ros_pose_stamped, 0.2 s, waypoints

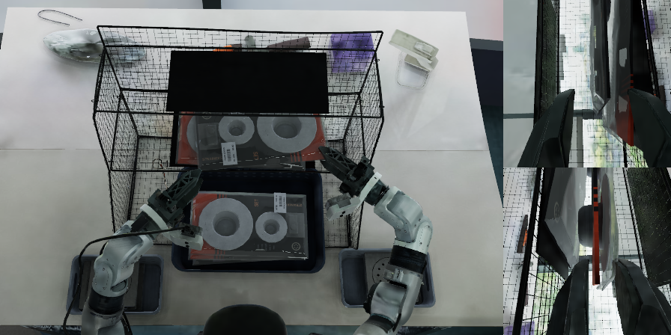R 405 -137 258, 64 76 3, 0 -3 100, 20. L 352 95 269, 73 -68 -2, 2 5 -100, 39. Camera -1 4 1147, 39 -1 -92, -1 -100 1
right_pose: {position: {x: 0.4054, y: -0.1369, z: 0.2580}, orientation: {x: 0.246, y: 0.652, z: 0.676, w: 0.240}}
right_gripper: {position: 0.0196}
left_pose: {position: {x: 0.3519, y: 0.0947, z: 0.2692}, orientation: {x: -0.270, y: 0.661, z: -0.636, w: 0.294}}
left_gripper: {position: 0.0394}

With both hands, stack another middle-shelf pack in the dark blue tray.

right_pose: {position: {x: 0.4031, y: -0.1335, z: 0.2573}, orientation: {x: 0.237, y: 0.655, z: 0.679, w: 0.232}}
right_gripper: {position: 0.0000}
left_pose: {position: {x: 0.3595, y: 0.0871, z: 0.2652}, orientation: {x: -0.274, y: 0.661, z: -0.636, w: 0.289}}
left_gripper: {position: 0.0395}
